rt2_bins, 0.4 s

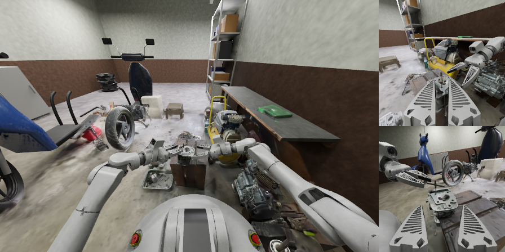R 558 -18 112, 25 88 -41, 92 -35 -17, 119. L 533 94 173, 67 -63 -39, -68 -73 0, 42. Base. Camera 37 26 663, 84 0 -54, 0 -100 0

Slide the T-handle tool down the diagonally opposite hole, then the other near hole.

0 132 145 120 127 128 129 2 139 119 122 128 129 129 184 128 128 128
